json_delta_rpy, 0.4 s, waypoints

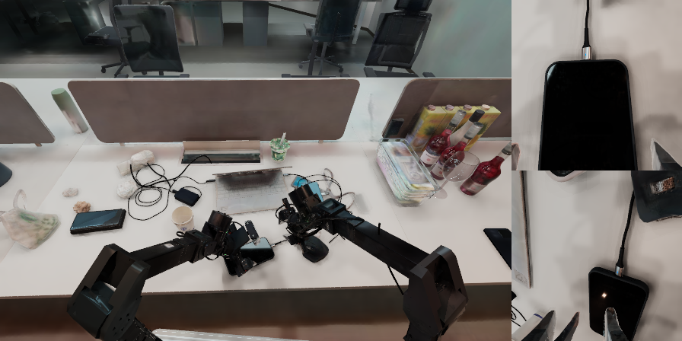R 364 -16 101, 28 39 -88, -80 -42 -43, 33. L 308 95 44, 29 -56 -78, -88 -47 1, 87. Camera -52 51 815, 69 4 -73, 7 -100 1

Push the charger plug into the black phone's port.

{"right": {"position": {"x": 0.0, "y": 0.0, "z": -0.1}}, "left": {"position": {"x": -8.7, "y": 13.5, "z": 34.5}, "rotation": {"roll": 0.5, "pitch": 0.6, "yaw": 0.1}, "grip": 1.00}}
